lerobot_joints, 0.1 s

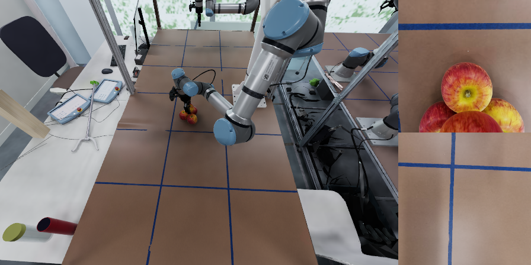R joints 90 -97 97 -91 131 -2, 430 -844 209, -3 -5 -100, 3 -100 5, 88. L joints -44 -119 -94 -87 -128 -53, 469 262 95, -17 0 -98, -2 -100 0, 71. Camera 370 1104 1006, 2 -57 -82, -100 -3 0
{"right_j1.pos": 90.0, "right_j2.pos": -97.4, "right_j3.pos": 97.4, "right_j4.pos": -90.9, "right_j5.pos": 131.1, "right_j6.pos": -2.4, "right_grip.pos": 100, "left_j1.pos": -43.6, "left_j2.pos": -118.8, "left_j3.pos": -94.3, "left_j4.pos": -87.3, "left_j5.pos": -127.7, "left_j6.pos": -52.7, "left_grip.pos": 81}

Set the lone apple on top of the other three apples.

{"right_j1.pos": 90.0, "right_j2.pos": -97.4, "right_j3.pos": 97.4, "right_j4.pos": -90.9, "right_j5.pos": 131.1, "right_j6.pos": -2.4, "right_grip.pos": 100, "left_j1.pos": -43.3, "left_j2.pos": -118.8, "left_j3.pos": -93.9, "left_j4.pos": -87.9, "left_j5.pos": -127.6, "left_j6.pos": -53.0, "left_grip.pos": 100}
